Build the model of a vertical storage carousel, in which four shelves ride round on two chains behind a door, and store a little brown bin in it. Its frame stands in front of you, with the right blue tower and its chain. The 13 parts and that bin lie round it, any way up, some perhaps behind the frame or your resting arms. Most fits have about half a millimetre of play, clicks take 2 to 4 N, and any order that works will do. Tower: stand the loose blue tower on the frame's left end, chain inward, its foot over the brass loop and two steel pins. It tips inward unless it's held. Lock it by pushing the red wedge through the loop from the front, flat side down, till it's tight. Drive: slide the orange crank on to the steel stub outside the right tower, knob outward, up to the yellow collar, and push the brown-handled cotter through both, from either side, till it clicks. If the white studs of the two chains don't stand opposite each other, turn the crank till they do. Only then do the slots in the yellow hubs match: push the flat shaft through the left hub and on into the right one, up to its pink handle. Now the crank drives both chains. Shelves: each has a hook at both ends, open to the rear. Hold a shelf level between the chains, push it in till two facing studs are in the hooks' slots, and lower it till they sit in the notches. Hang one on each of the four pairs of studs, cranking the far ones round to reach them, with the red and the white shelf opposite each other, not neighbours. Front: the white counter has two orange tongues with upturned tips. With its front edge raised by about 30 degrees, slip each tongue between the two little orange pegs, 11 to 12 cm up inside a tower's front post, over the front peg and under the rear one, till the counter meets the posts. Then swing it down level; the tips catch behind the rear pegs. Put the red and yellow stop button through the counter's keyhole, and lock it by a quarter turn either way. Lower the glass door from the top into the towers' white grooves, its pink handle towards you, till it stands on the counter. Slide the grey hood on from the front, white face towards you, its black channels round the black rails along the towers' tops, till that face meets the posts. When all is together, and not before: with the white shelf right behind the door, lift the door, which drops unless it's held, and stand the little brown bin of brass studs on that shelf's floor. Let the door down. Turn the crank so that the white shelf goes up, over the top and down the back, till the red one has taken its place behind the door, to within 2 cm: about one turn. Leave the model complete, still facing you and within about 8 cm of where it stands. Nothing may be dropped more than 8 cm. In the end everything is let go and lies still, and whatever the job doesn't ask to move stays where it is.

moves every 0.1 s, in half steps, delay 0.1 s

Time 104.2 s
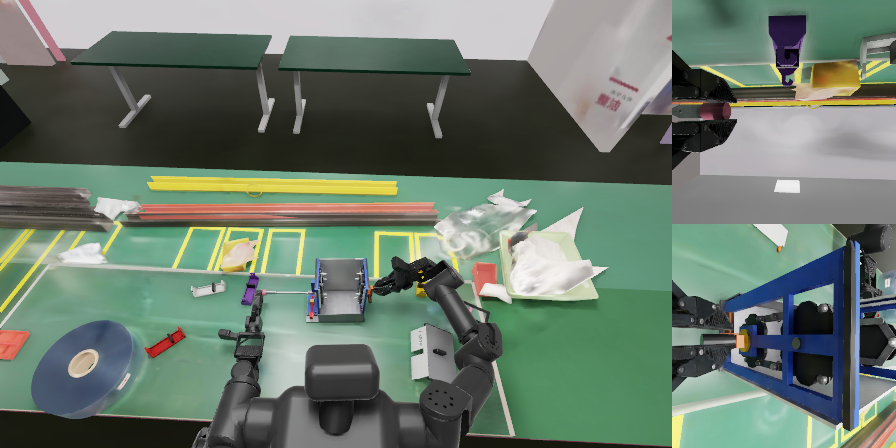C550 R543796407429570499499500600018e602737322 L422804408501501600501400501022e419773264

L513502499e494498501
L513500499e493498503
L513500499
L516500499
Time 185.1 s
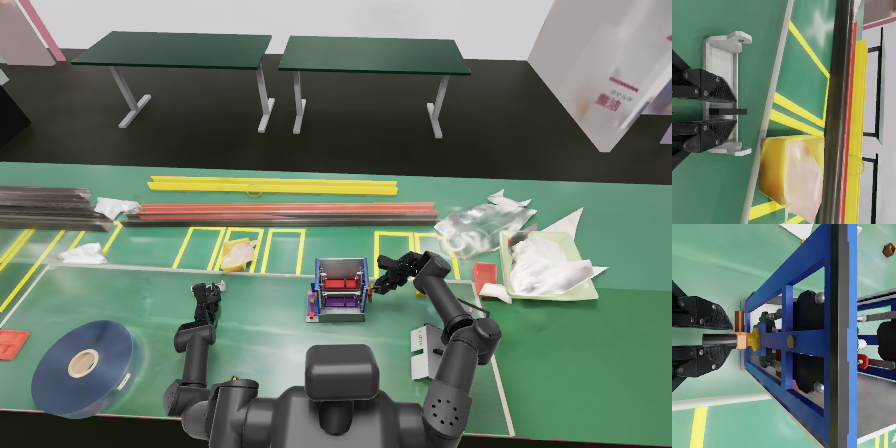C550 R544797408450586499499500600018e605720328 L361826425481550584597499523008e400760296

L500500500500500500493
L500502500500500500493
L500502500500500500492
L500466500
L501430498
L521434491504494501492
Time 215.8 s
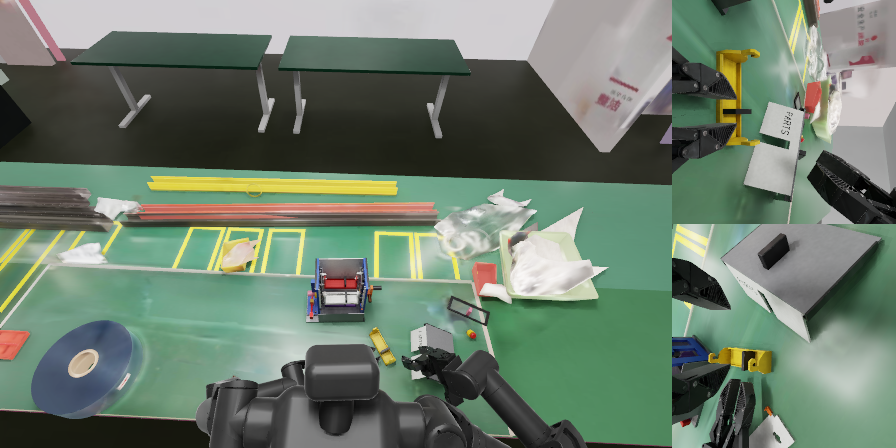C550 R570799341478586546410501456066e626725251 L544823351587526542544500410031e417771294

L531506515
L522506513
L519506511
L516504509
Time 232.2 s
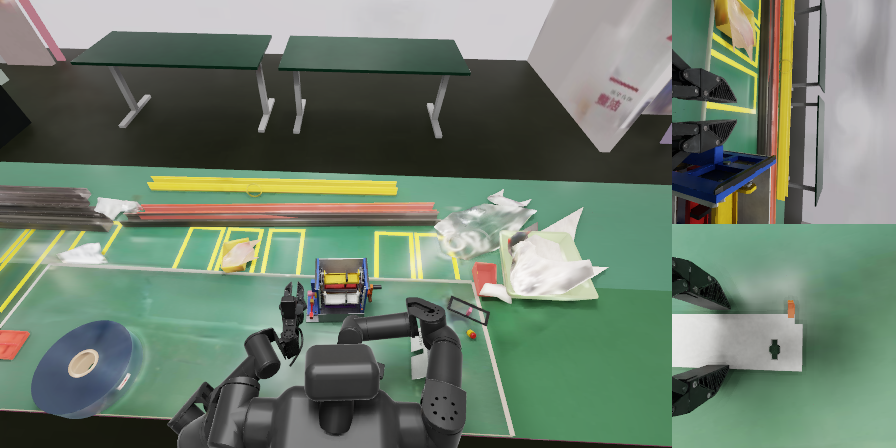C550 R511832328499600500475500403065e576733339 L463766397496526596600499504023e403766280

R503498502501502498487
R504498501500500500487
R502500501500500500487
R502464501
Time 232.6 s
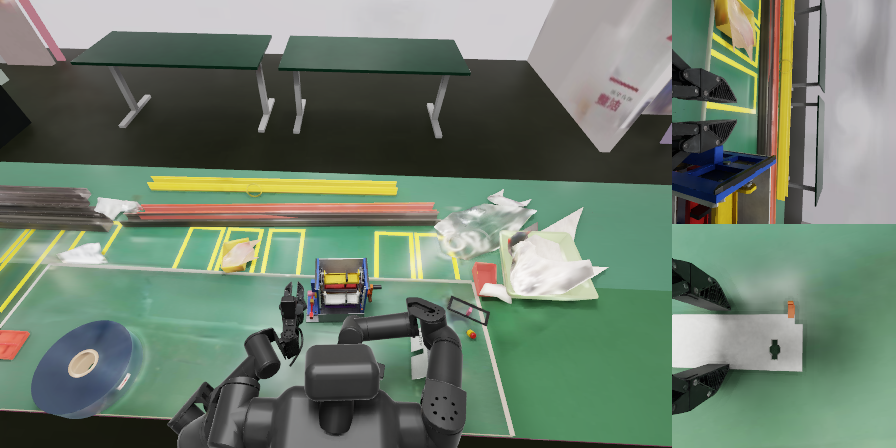C550 R511832328499600500474500403065e576732339 L463766397496526596600499504023e403766280

R502430501
R499446509
R500480510
R503498502
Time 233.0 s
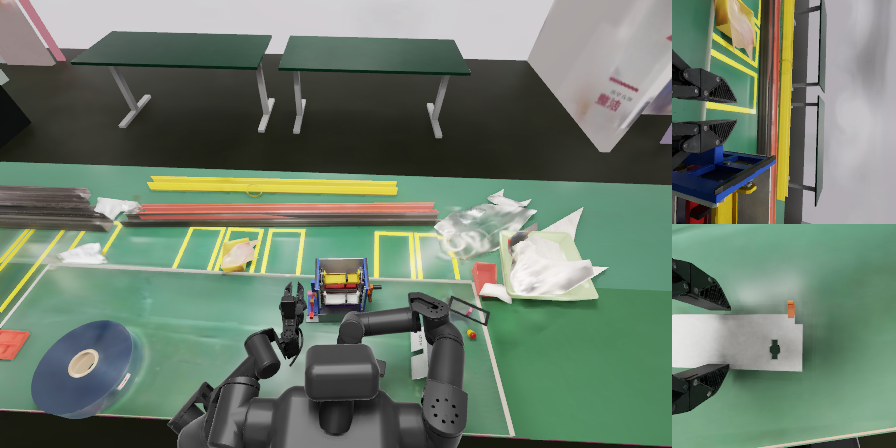C550 R511824328499600500474500403065e577728340 L463766397496526596600499504023e403766280

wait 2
R495472514502508501490 L502498490503504510506
R489446526502518504490 L506496477509510519506
R485432538504522505490 L512498469511514520500
R492458526503514502490 L509502480506508512500
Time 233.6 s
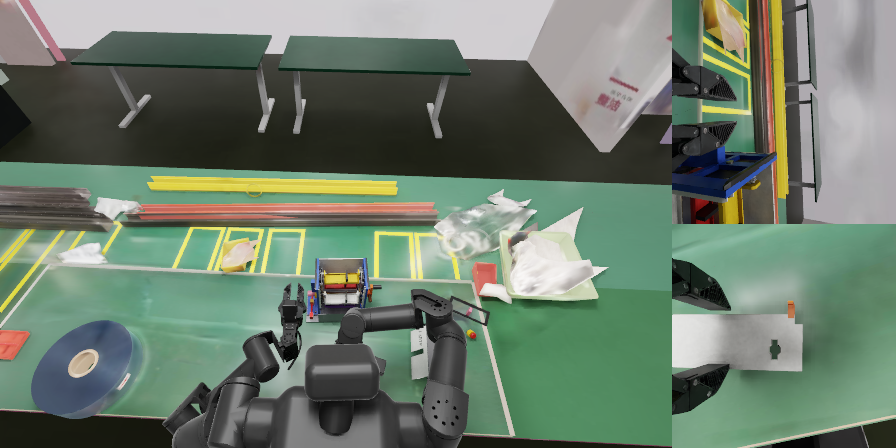C550 R510815332497600501464500407065e578723341 L463765394499520598600509499028e399763279

R490458528503510502490 L508502481506508512500
R489446529503512502490 L509498477510510514500
R487432542505514503490 L511500471510512517500
R492456529503508502490 L509502480505508511500
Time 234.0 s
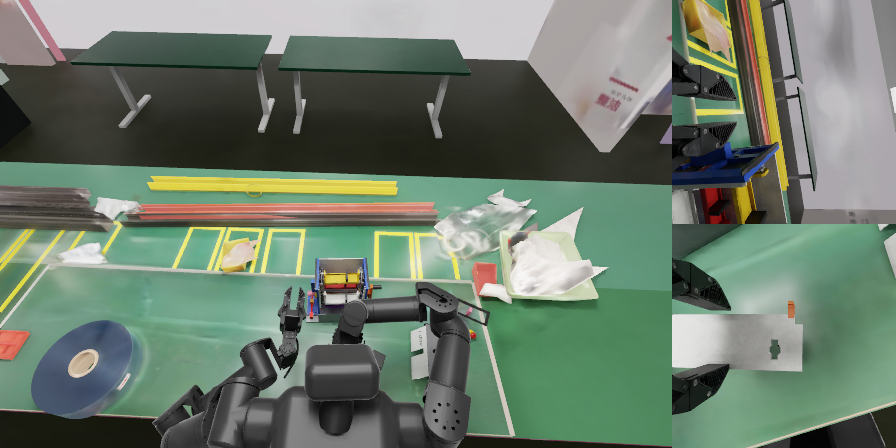C550 R508805336496600502457500410065e580716343 L465764390503513599598519494028e394759277

R491456530503506502490 L509502480506508512500
R489444529503506502490 L512498476510510517500
R487430540505506503490 L512504472509512519500
R492454529 L508502481505508511500
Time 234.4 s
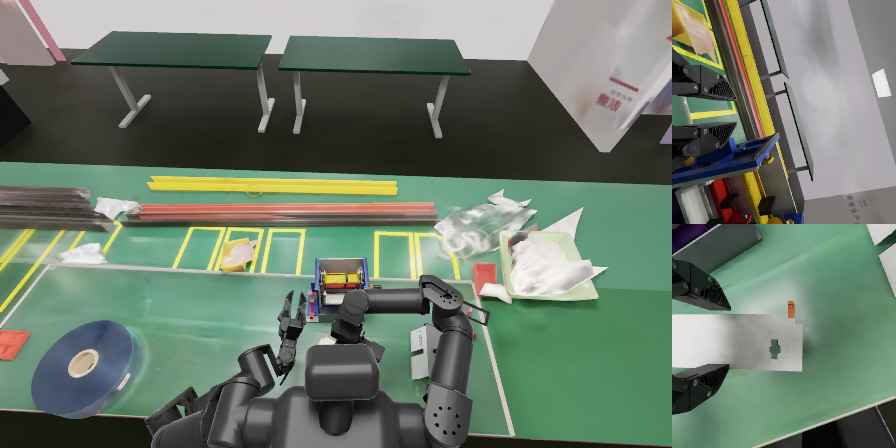C550 R506797341495600503454501411065e580710344 L466764386508508599595528490028e390755276

R492454529 L508502481506508512500
R492442526500500503490 L510498475510510517500
R486430537503498507490e499464502 L511504471509512519500
R492454526e500480500 L508504481505508511500
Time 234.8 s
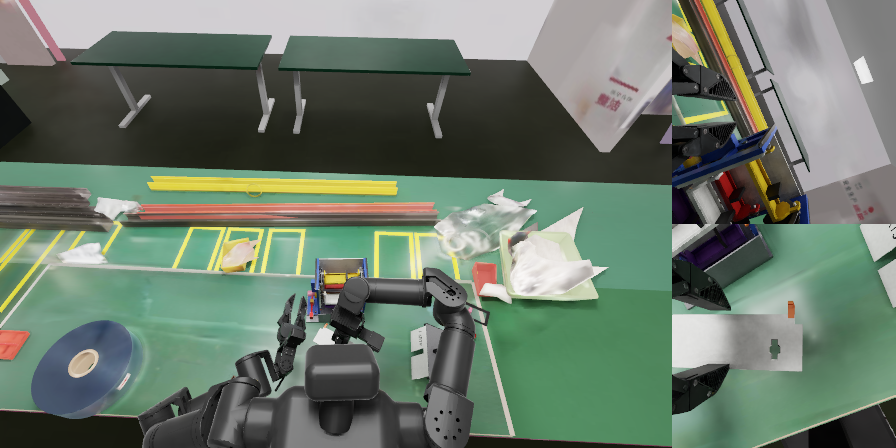C550 R505784347493600504454501411065e579703344 L468763381514502599590541486028e386750276

R494482513 L509502477508510516500
R499496502 L513498465516514526500
L513504458517516531500
L513504458517518531500
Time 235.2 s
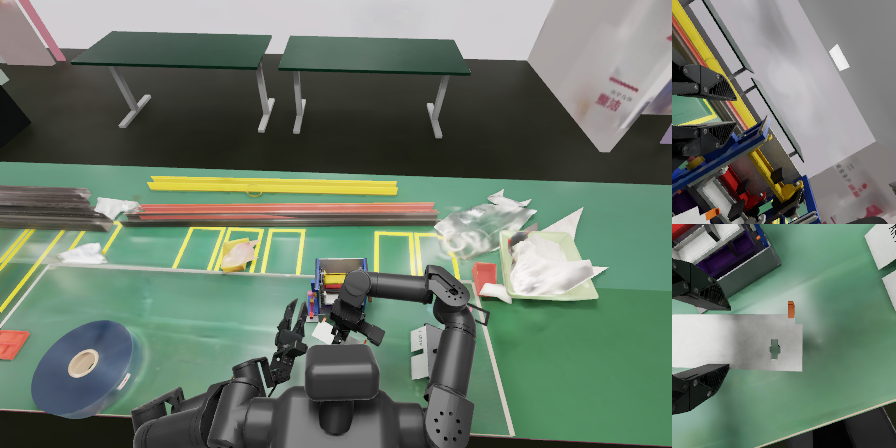C550 R504782348492600505454501411065e579701344 L470762376523495597581557484028e381744276

L512504459516516529500
L510506458518514530500e483470493
L508506457518514530500
L507508456518514530500
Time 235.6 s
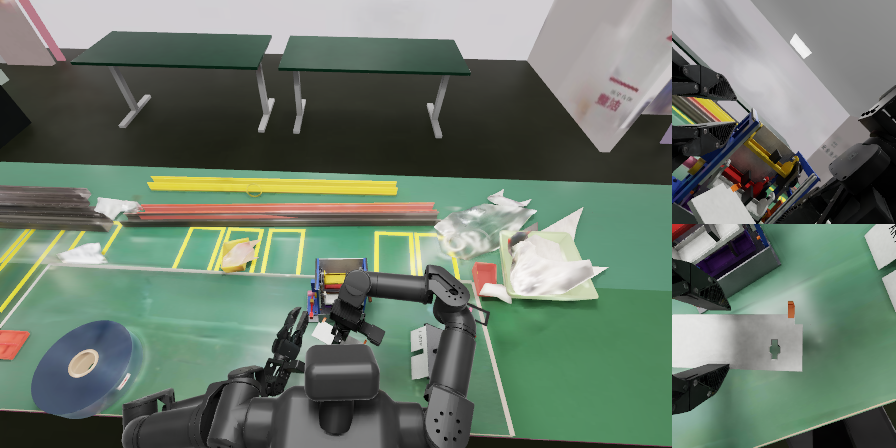C550 R504782348492600505454501411065e579701344 L473761367536487592565575485028e377737276

L508508457519514528500
L507508459519514528500
Re500488500 L508508457521514529500
Re500486500 L508508457522514528500
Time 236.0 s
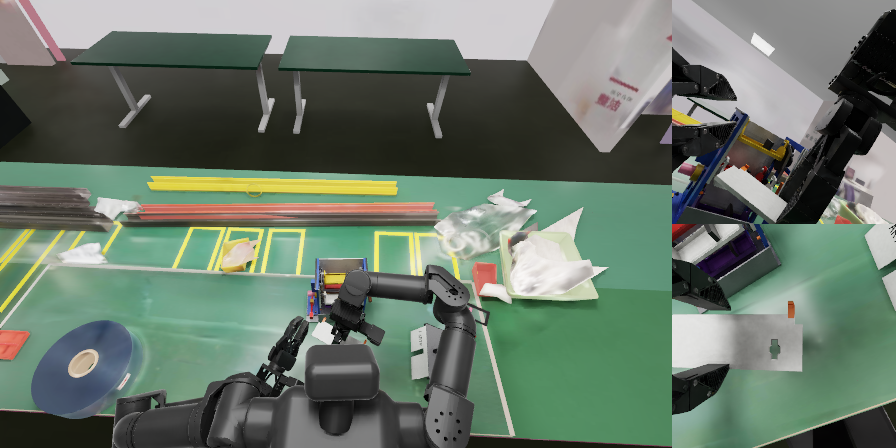C550 R504782348491600504454499411065e579701344 L475761358549481585546588493028e375731277

L508514454519514528500
L509516455519514528500
L513524458518516530500
L514532459515516530500
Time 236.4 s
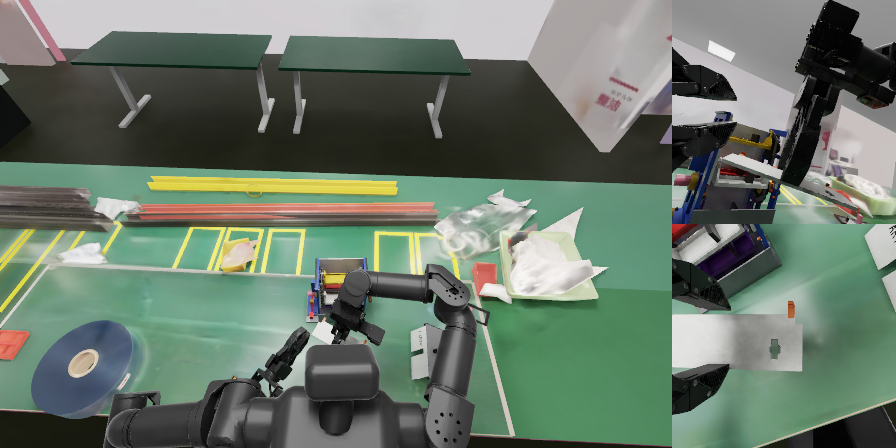C550 R504782349492600505454501411065e579699344 L478763349562480576527596503028e373727277

L517540465513514534500
L521546471510512534500
L525548481509508533500
L528546488506504529500
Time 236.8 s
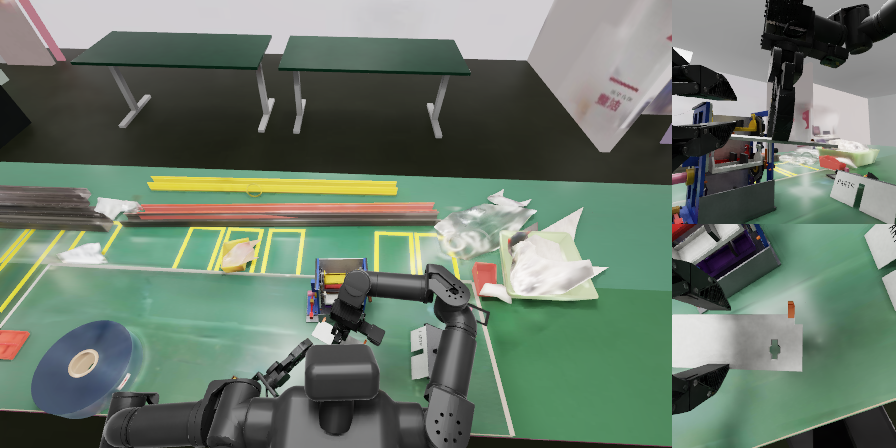C550 R504782348492600505454500411065e579699344 L483772343573491568503599510028e373727276

L525534493505502521500
L521520505499496509500
L520510517495492504500
L518502515496492502500
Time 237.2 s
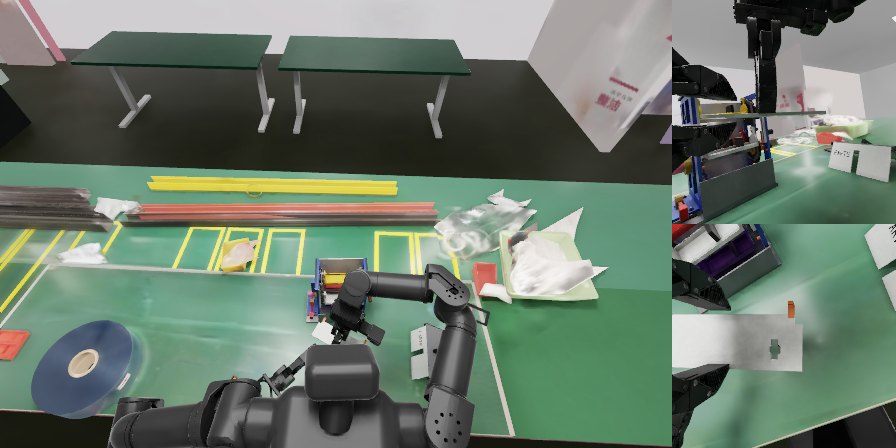C550 R504782348492600505454500411065e579699344 L487778343572499569492599509028e375732274

L515498513497494500500
Re500488500 L515498510496494499500
Re498488499 L513498509e510522485
L511498508498496499500
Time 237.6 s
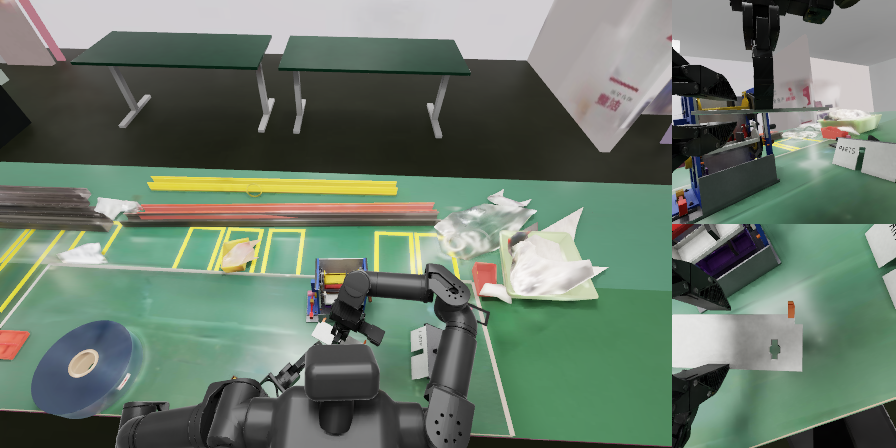C550 R504782348491600505454500411065e579698344 L490778345570501571491599507028e377736273

L509502509497494500500
L509502509497494500500
L507500507
L503498502
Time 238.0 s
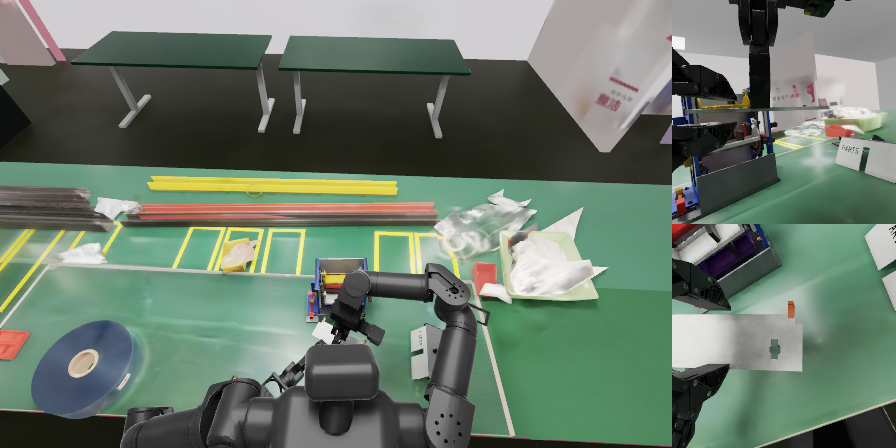C550 R504782348492600505454500411065e579698344 L492779346568503573490599505028e379740271

hold
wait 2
L514498515500498497500
L526498526499498494500
L519496521
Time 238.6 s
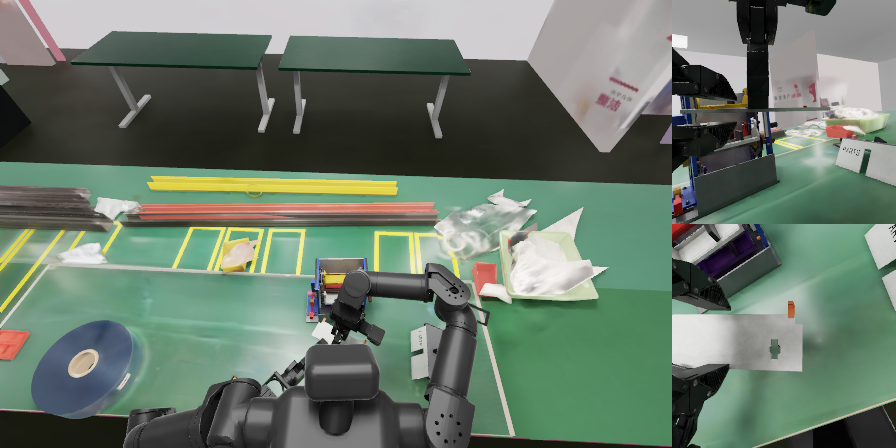C550 R504782348492600505454500411065e579698344 L495779348567503574492600504028e381742270

L515498520
L517500521
L517498521
L512498518
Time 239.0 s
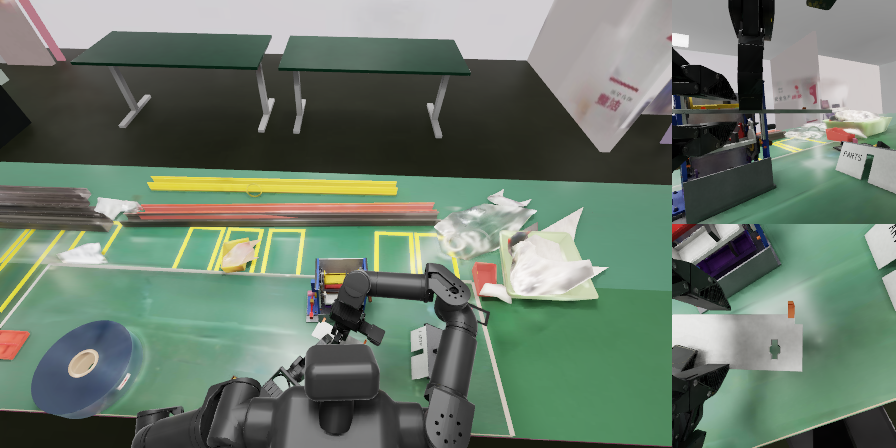C550 R504782348492600505454500411065e579698344 L498779352567502574493600504028e384747271

L510498514
L508498513
L509498511
L508500510
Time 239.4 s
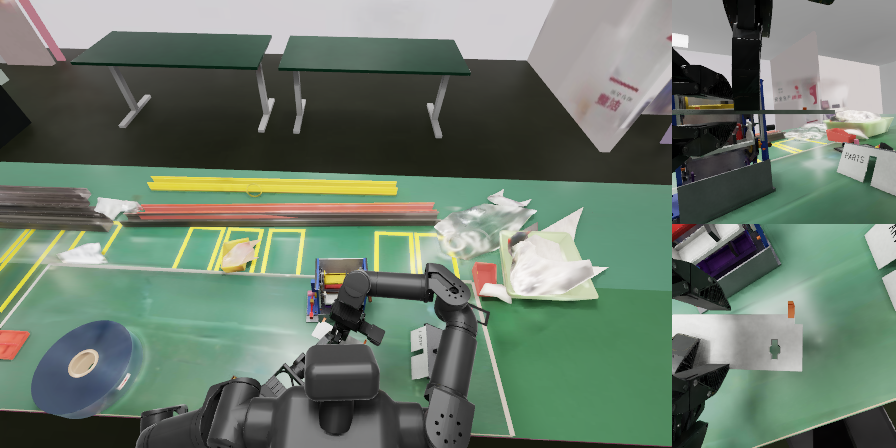C550 R504782348492600505454500411065e579698344 L500779354567502574492600504028e385749272

L506500509
L506500509
L504498508
L501498506
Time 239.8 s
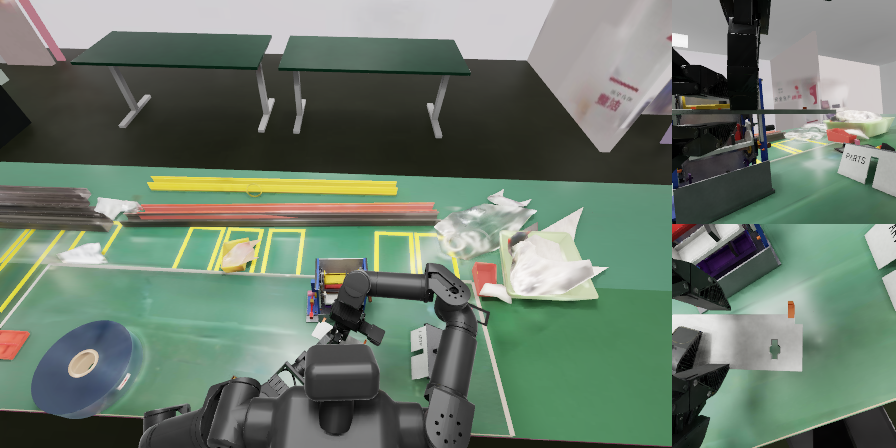C550 R504782348492600505454500411065e579698344 L501779355567502574493600504028e386750272

L500500503501500498471
L500500503501500498471
L500500503500500500480
L500498503500500500496
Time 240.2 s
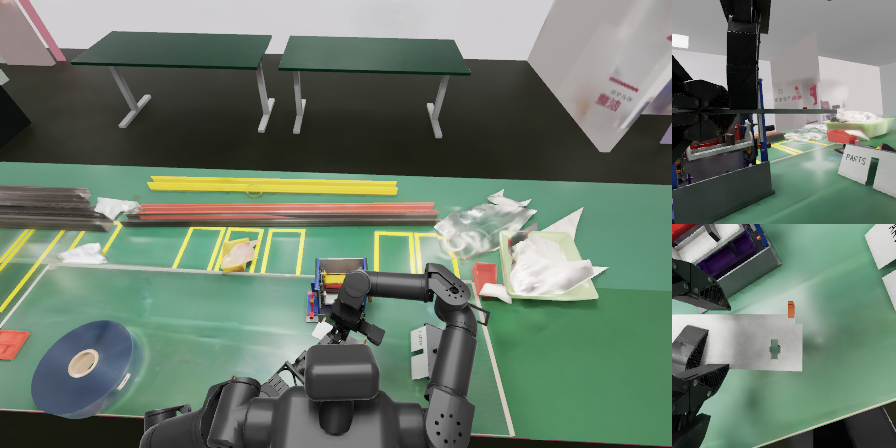C550 R504782348492600505454500411065e579698344 L501779355567502574493600504005e387751272

L500498503500500500495
L500500500500500500495
L500500500
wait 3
R500500500500500500524
R500500500500500500524
R500500500500500500520
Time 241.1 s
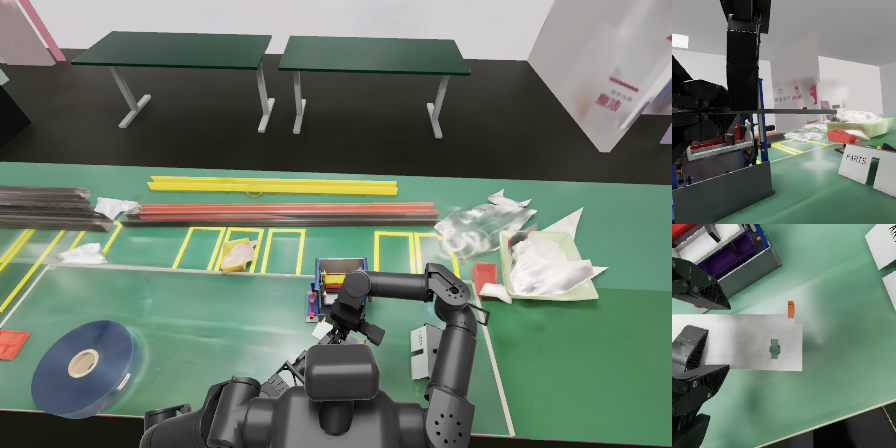C550 R504782349492600505454501411079e579698344 L501779356567502574493600504005e387751272

R500500500500500500509
hold
hold
hold
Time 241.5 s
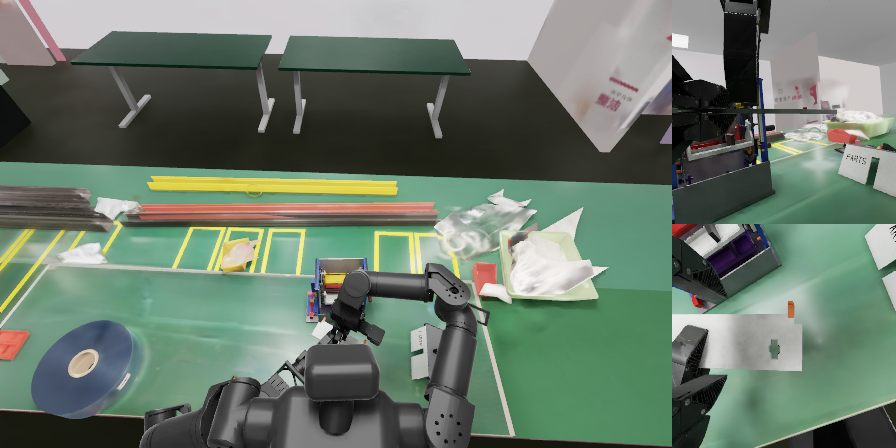C550 R504782349492600505454501411088e579696344 L501779356567502574493600504005e387751272

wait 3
R501470498
R505440496
R508424503
R508424506
R519438487503508507500
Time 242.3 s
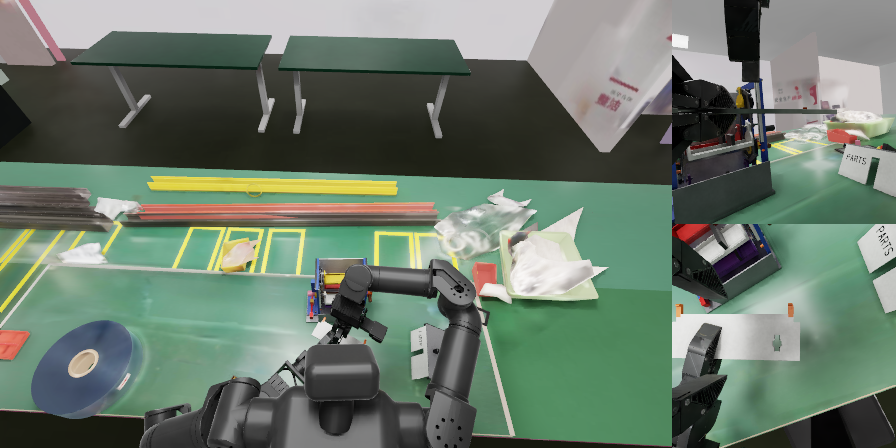C550 R505769346492600504454499411088e583690342 L501779356567502574493600504005e387751272

R530450467502514514500
R534462458501514516500
R542464461499512509500
R551464465498512503500
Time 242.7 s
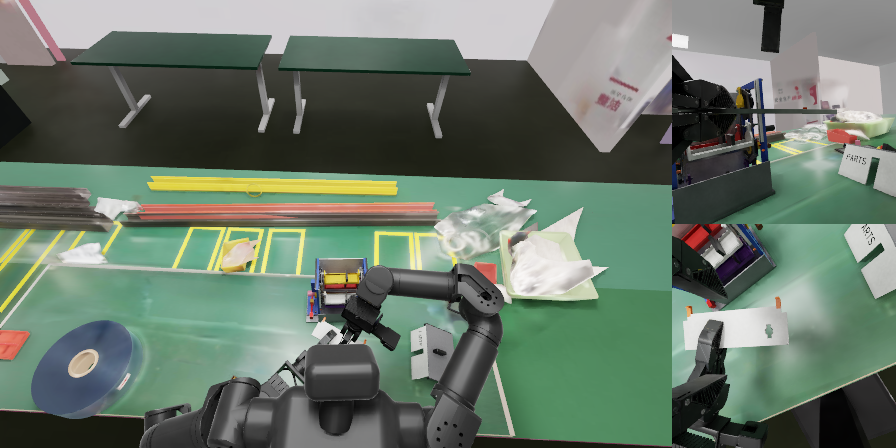C550 R510761340484599504447495415088e593685336 L501779356567502574493600504005e387751272

R552464471500512500500
R555466470501506496500
R558466473502498494500
R557468474503496492500e533488467
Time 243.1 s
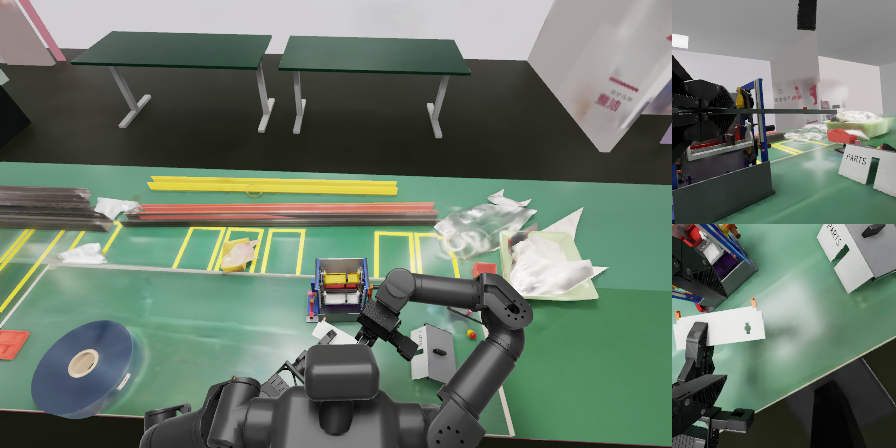C550 R521754332485599504443494418088e603681328 L501779356567502574493600504005e387751272

R558468477504488491500e525488471
R559466475504480491500
R546470483505482493500
R523484494504492498500
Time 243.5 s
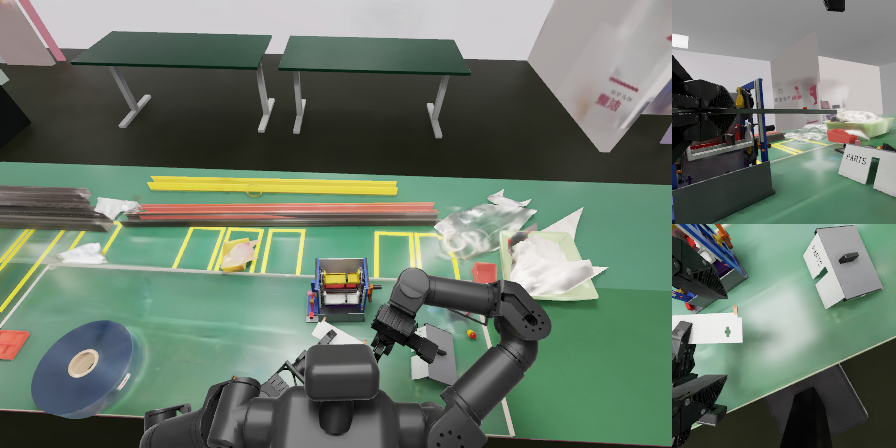C550 R532748327491600504452499413088e608678322 L501779356567502574493600504005e387751272

R506496502
hold
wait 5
L508512520485494504495
L514526539471488509495
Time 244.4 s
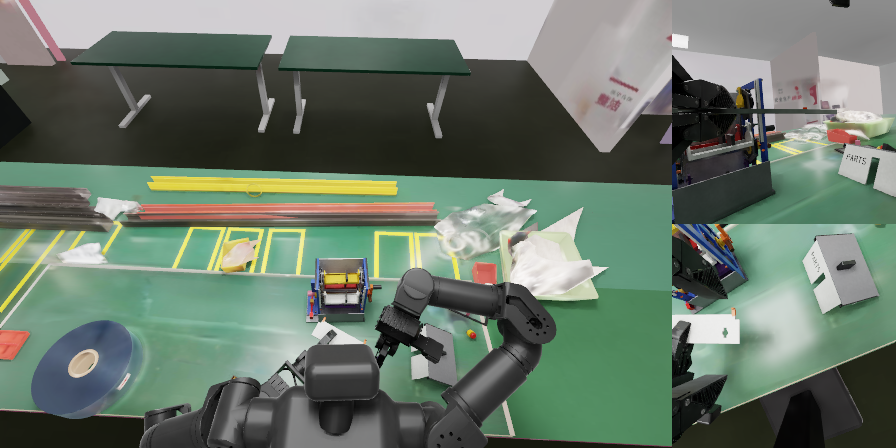C550 R534747326491600505453500412088e609677321 L501780356567505574492600501005e387752273

L517520549470488508495
L515520548471488506495
L514518546469488505495
L515518545467488506495
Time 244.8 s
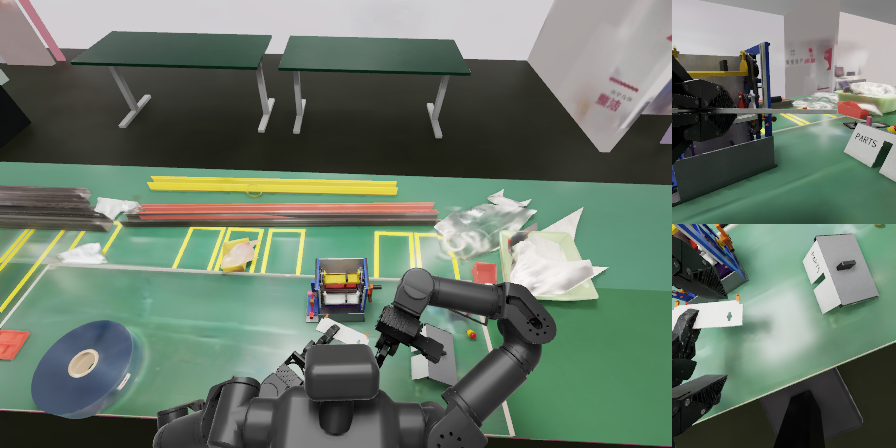C550 R534747326491600505453500412088e609677321 L505788365558530576485595473005e395760276

L514514546469486505495
L515512545469486503495
L511516540470482501495
L507512539473480500495
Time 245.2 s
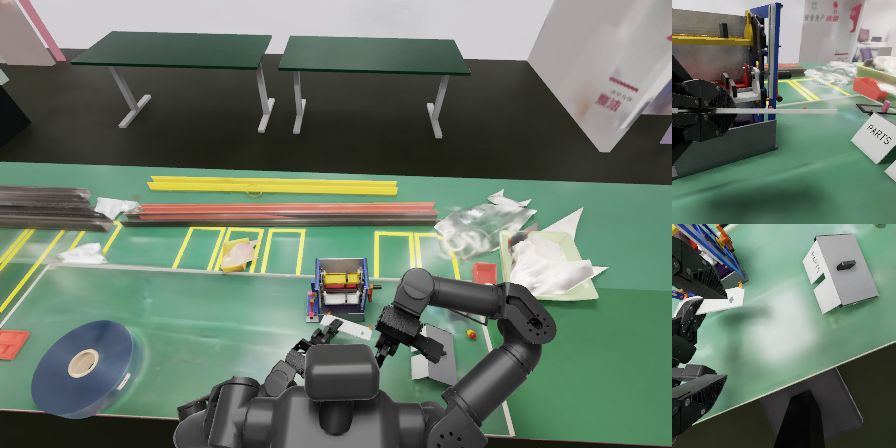C550 R534747326491600505453500412088e609677321 L507793373549550571486585449005e406767281

L500512532480474498495
L491506530488472499495
L494508515491482499495
L491502509499488502495
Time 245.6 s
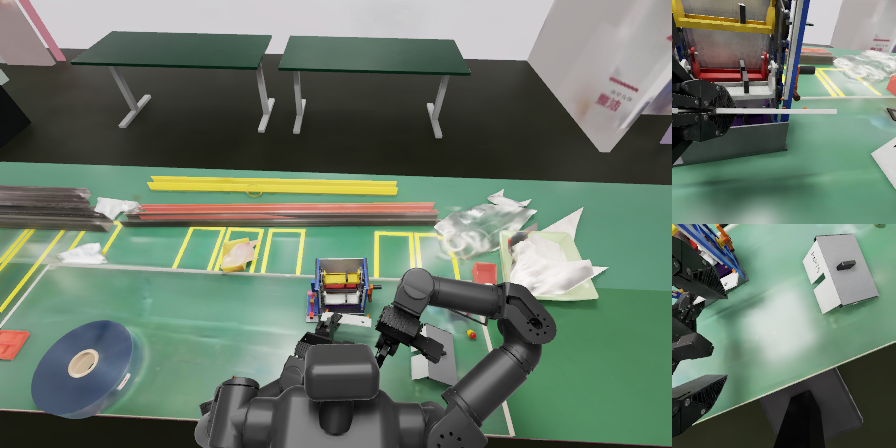C550 R534747326491600505453500412088e609677321 L506795378537558572496579439005e417773284

L484500506503488502495
L487502501504490501495
L488502499503490502495
L490502500503490502495
